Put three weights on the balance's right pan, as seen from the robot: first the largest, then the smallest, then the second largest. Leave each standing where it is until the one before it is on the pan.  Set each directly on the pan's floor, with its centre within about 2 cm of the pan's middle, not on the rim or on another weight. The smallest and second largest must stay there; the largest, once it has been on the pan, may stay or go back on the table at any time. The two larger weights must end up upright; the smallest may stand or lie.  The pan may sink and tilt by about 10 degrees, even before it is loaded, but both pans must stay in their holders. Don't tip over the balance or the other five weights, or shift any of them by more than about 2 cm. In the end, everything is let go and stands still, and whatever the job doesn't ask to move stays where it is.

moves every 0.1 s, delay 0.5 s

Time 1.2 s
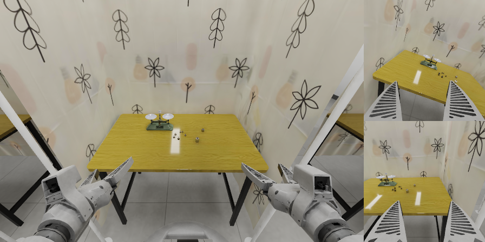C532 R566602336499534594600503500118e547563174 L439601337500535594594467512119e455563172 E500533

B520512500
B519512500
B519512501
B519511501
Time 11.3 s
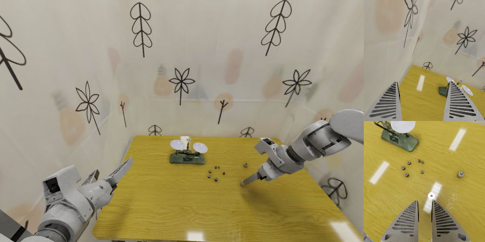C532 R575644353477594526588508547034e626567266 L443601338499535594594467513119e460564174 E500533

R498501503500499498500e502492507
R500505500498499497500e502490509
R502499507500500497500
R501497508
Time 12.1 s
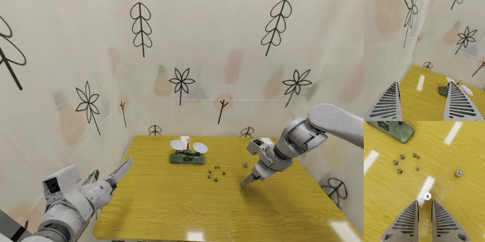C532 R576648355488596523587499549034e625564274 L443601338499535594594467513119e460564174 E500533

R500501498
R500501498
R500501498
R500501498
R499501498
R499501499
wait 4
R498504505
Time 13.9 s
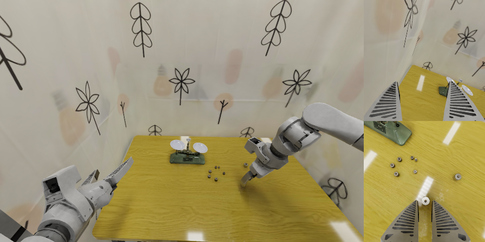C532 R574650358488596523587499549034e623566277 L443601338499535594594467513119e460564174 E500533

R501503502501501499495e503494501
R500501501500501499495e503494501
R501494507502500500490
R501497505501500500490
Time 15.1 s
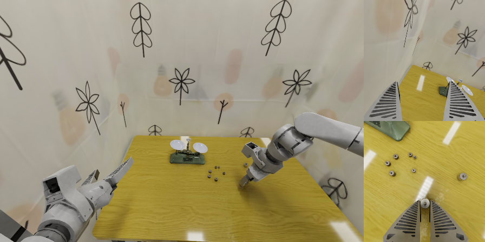C532 R574657358488597523587499549022e625563277 L443601338499535594594467513119e460564174 E500533

R489473517
R480469524501501502500e492490527
R476473529501501503500e491488529
R478473536503501503500
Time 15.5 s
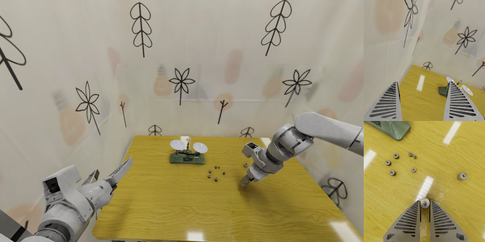C532 R574655358488597522587500549022e624563279 L443601338499535594594467513119e460564174 E500533

R476476534503501503500
R475483527501500503500
R474485526501500504500e487489524
R473486526501501504500e489486523
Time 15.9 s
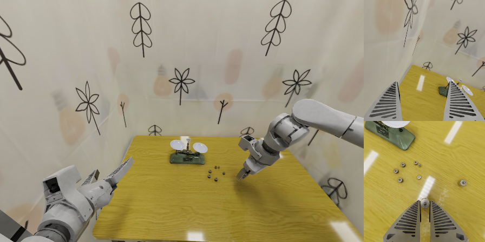C532 R567647363486597521588502548022e621561286 L443601338499535594594467513119e460564174 E500533

R474480533502501504500
R473483533502501504500
R473488528501501504500
R473491526501500504500e483487521
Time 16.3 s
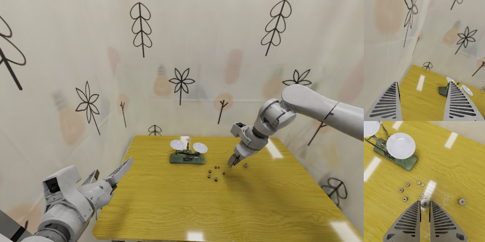C532 R558641373482596522588505548022e615559296 L443601338499535594594467513119e460564174 E500533

R473492527501500503500e482484521
R476486533502501503500
R483489522
R486496514
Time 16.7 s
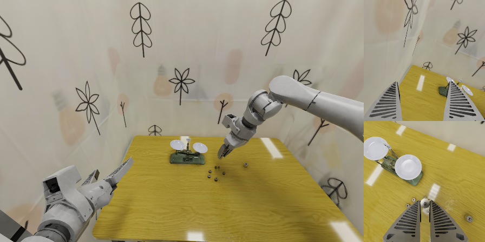C532 R547635385477594524588510546022e609555305 L443601338499535594594467513119e460564174 E500533

R487499514501500501500e491489510
R486499514e492487509
R488492518
R489494514501501502500
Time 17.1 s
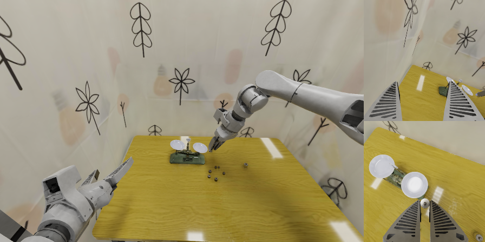C532 R538633393474593524588513546022e602552311 L443601338499535594594467513119e460564174 E500533

R493498509
R495500507
R495500507e499490504
R495500507e500489504
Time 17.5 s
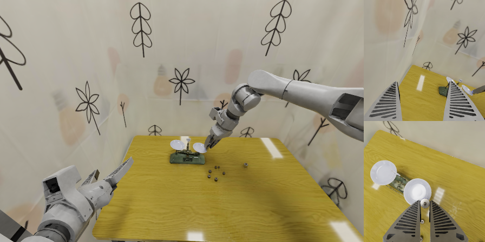C532 R534633397473593524588514546022e598549315 L443601338499535594594467513119e460564174 E500533

R494492511
R493495508
R494500505
R497500504
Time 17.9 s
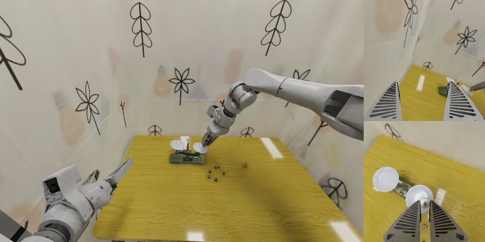C532 R532635399473594522588515545022e595548317 L443601338499535594594467513119e460564174 E500533

R499499503e502496500
R500499502
R498496503
R497497502
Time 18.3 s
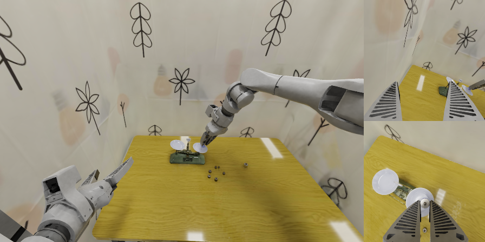C532 R530634401472593523588515545022e594546318 L443601338499535594594467513119e460564174 E500533

R498498501
R498498501
R498498501
R498498501
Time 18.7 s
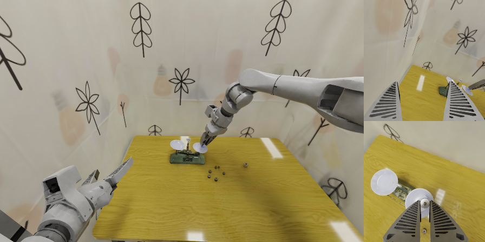C532 R530634402472593524588515545022e594545318 L443601338499535594594467513119e460564174 E500533

R498498501
R498498501
R498499501
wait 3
R499502499
R499504498
R499507497
R500508497
R501508498
R502507499
R502506499e504497499
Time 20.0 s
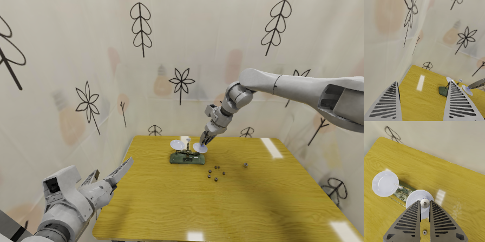C532 R529634402472593524588515545022e594545318 L443601338499535594594467513119e460564174 E500533

R502505500e504496499
R499498503501500501514
R499499501501500501510
R502501500500500500506
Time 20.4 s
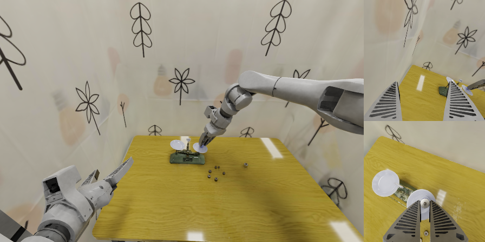C532 R528636401471593524588516545022e594545318 L443601338499535594594467513119e460564174 E500533

R502502499
R502502499
R502502499
R503500499
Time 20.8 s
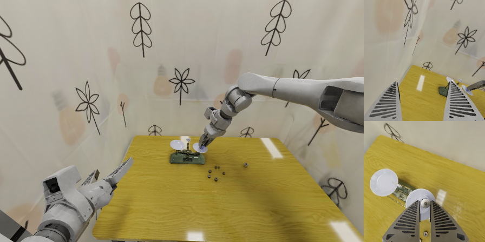C532 R528637401471592525588516545032e595545318 L443601338499535594594467513119e460564174 E500533

R504497499
R506491498
R509486497
R515489492500496498500
R520493488501492497500
R521500487501487496495
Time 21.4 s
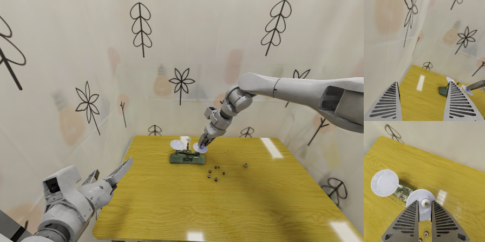C532 R529636401471592524588516545032e596544318 L443601338499535594594467513119e460564174 E500533

R520507487500484495495
R516508488500484494490e504485501
R514507489500484494493e503484501
R511501496501483495500
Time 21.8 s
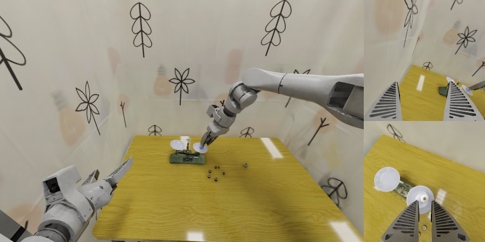C532 R533632398471593523585515550032e599542317 L443601338499535594594467513119e460564174 E500533

R509503495501483495500
R508506494501483495500
R508507494501483495500
R508507495501483495500
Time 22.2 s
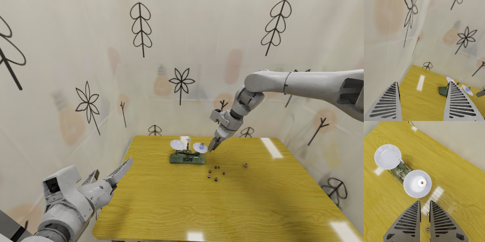C532 R541636392473595516572509569020e602538316 L443601338499535594594467513119e460564174 E500533

R508507495501483495500
R508508494500483495500
R508510494500482495500
R508511495501483495500
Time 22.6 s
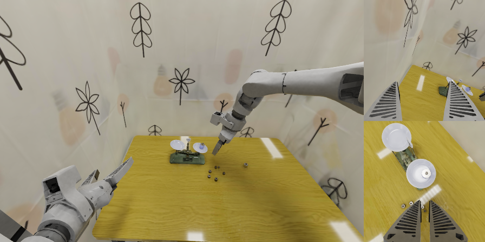C532 R545639389477597510554504584020e602534316 L443601338499535594594467513119e460564174 E500533

R508511496501484496500
R505507497501490497500
R504506498501493497500
R505508499500493497500e499507499
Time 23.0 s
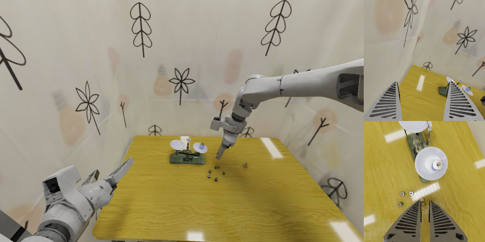C532 R548644386482598504531501595020e602532317 L443601338499535594594467513119e460564174 E500533

R504508498500493498500e499508499
R502508497500495499500
R503505498500497499500
R504506497500498499500
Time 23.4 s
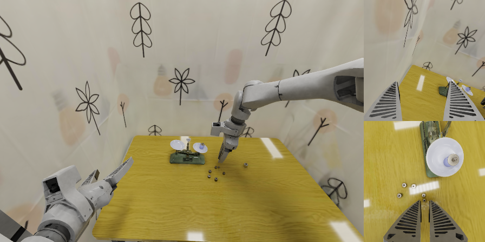C532 R551647385486599503516499599020e601532317 L443601338499535594594467513119e460564174 E500533

R503507498500498499500
R504508498
R504508499500498499500
R504506499
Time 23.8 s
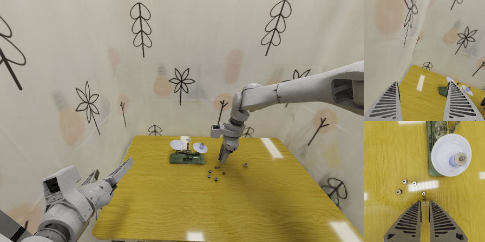C532 R551649384488599502508499600020e601534317 L443601338499535594594467513119e460564174 E500533

R503504499
R503503500
R503503500
R503503500
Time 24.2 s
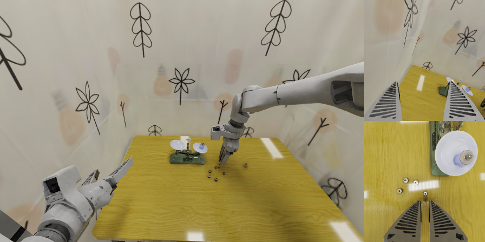C532 R552651383488599502506499600020e601534317 L443601338499535594594467513119e460564174 E500533

R503502499
R503502500
R502501500
R502501500
R502501500
R502501500
R502501500
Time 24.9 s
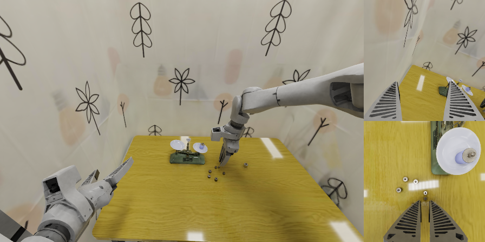C532 R552652383488599502505499600020e601535316 L443601338499535594594467513119e460564174 E500533

R502501500
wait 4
R496504500
R492507501
R492510502
R494509502
R494507502
R494505503
R495502503
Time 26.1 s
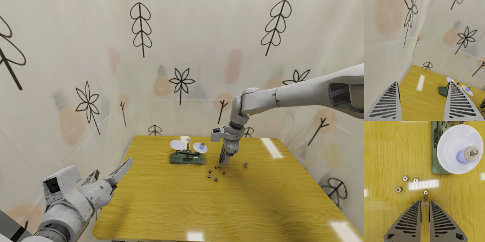C532 R552654383489599501505499600020e600536317 L443601338499535594594467513119e460564174 E500533

R496501503
R496502503
R496503503
R496502503
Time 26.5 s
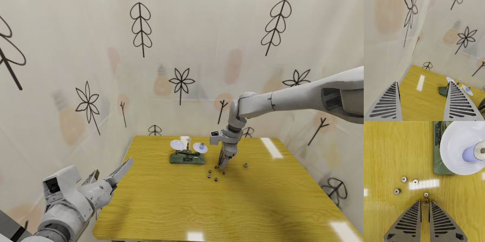C532 R552657383490599501505500600020e599538317 L443601338499535594594467513119e460564174 E500533

R496501503
R496500504
R496500503
R496499503
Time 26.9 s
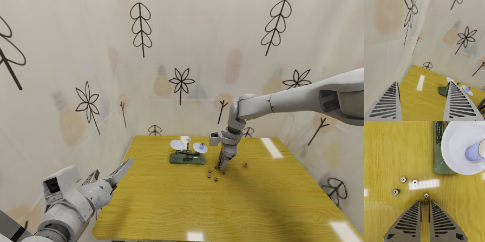C532 R552659383489599501505500600020e598539317 L443601338499535594594467513119e460564174 E500533

R496499503
R496499503
R496499503
R496499503
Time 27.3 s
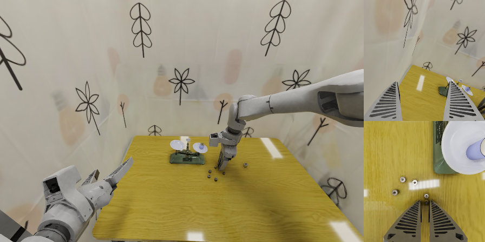C532 R550656380489599501507500600019e596536314 L442597337500535594594467512119e456560172 E500533

R496499503
R496499503
R496499503
R496499503
R496499503
R496499503
R496499503501500500495
R496499503501500500495
R496499502501500500495
R497499502501500500495
R497499501500500501495
R497499501500500501495
R498499501500500500495
R497499501500500500495
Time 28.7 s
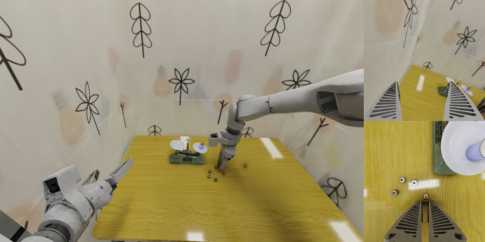C532 R550656381490599502507499600014e596536314 L442597337500535594594467512119e456560172 E500533

R498499501500500500495
R499499501500500500495
R499496501500500501508
R498493501
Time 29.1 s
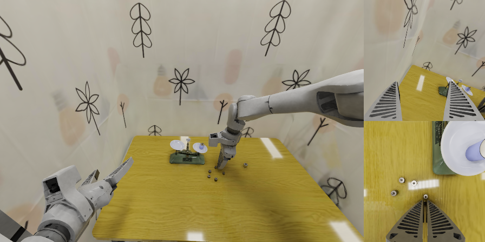C532 R550656381490599502506499600007e596536314 L442597337500535594594467512119e456560172 E500533

R498485500
R497478500
R491468499501497502500
R484460496502494504500
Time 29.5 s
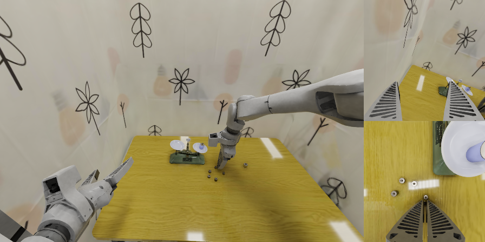C532 R550656381490599501506500600007e596536314 L442597337500535594594467512119e456560172 E500533

R472458503502491506500
R462460510502489508500
R461469518503489507500e489500507
R466479521502490506500e484507509
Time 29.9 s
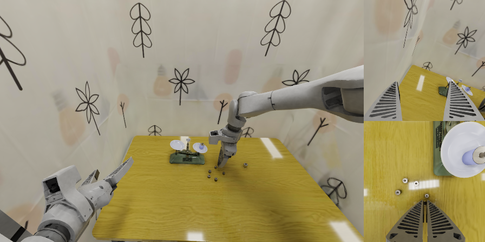C532 R548649380488599501504499600007e597532314 L442597337500535594594467512119e456560172 E500533

R470490516500492506500
R480494510501495504500
R483497512501496502500
R483498515501496502500
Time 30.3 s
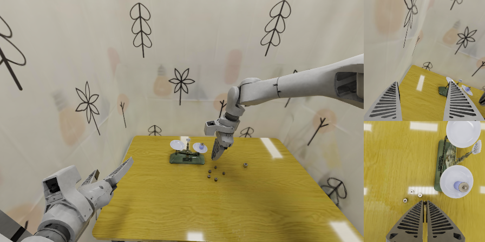C532 R536634383480598502490496599007e598527315 L442597337500535594594467512119e456560172 E500533

R482498514501496503500
R486499511501497503500
R488498510500498502500
R491498507
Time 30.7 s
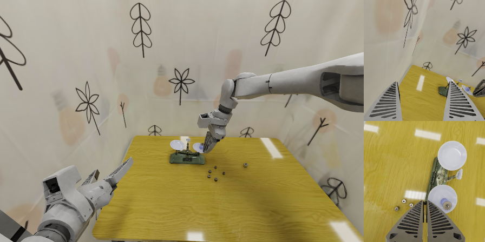C532 R529632388475597500482496598007e592530317 L442597337500535594594467512119e456560172 E500533

R491499506501499501500
R492499506
R493499507501499502500
R493499506
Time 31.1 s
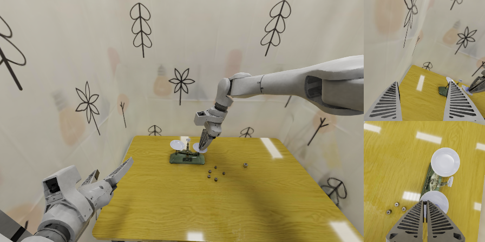C532 R524632392472596499478495597007e586532319 L442597337500535594594467512119e456560172 E500533

R494500505e490499503
R493499505e489498503
R495496506
R495496504
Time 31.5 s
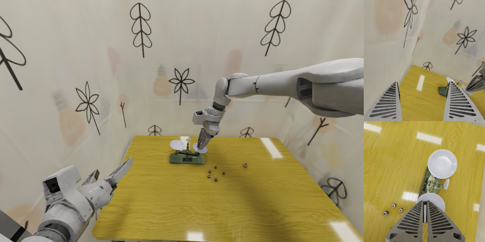C532 R522632394472596500477494597007e582534320 L442597337500535594594467512119e456560172 E500533

R497497502
R497497500
R497498500
R497498501
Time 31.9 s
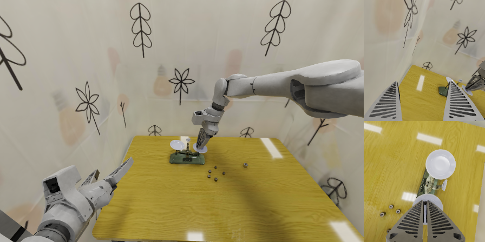C532 R521633396471596499476494597007e580534321 L442597337500535594594467512119e456560172 E500533

R497498501
R497498500
R497498500
R497498500
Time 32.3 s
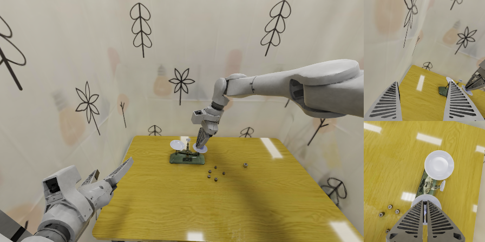C532 R521633396471596500476493597007e580534321 L442597337500535594594467512119e456560172 E500533

R497498500
R497498500
R497498500
R498498501
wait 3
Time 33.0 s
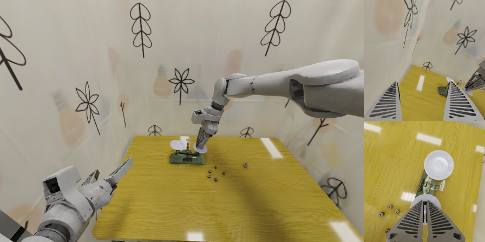C532 R521633396471596500476493597007e580534321 L442597337500535594594467512119e456560172 E500533

R499500501500500498500
R499501502500501496500
R501502501501503494500
R502503502501504492500
R501503502501503494500
R501503502501501497500
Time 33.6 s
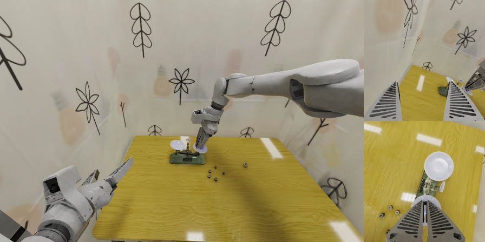C532 R520632396471596500476493597007e579534321 L442597337500535594594467512119e456560172 E500533

R503505502
R503506502
R503506502
R502505501e496498501
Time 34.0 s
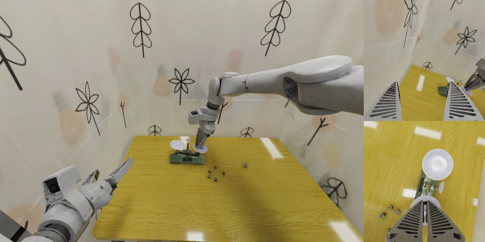C532 R520633396479598501481495598007e576533322 L442597337500535594594467512119e456560172 E500533

R502504501500500499514e496497501
R499498503501500500507
R499499502
hold
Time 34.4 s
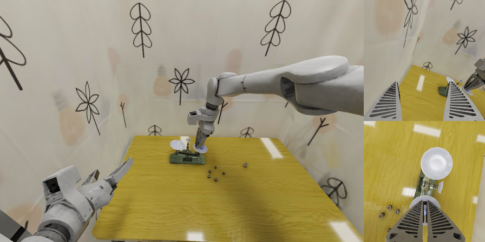C532 R520634397480598502481494598007e575533322 L442597337500535594594467512119e456560172 E500533

hold
hold
R500498500
R500495500
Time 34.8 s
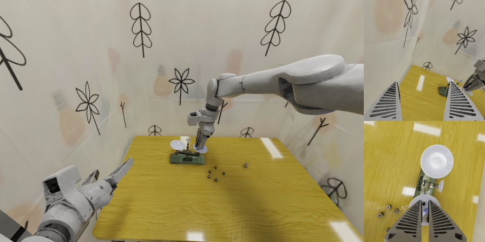C532 R521635397480598502481494598015e575532322 L442597337500535594594467512119e456560172 E500533

R501487499
R502482498
R516478495499504499518
R529477492499509499518
R537485493500513500511
R538494494500515500500
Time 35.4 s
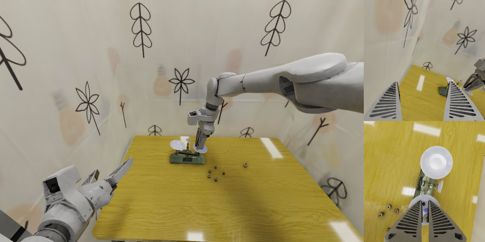C532 R521633397480598502481494598014e577530322 L442597337500535594594467512119e456560172 E500533

R531499494499512500500
R530502494499513500500
R533505493500516500500
R524504495500511500500
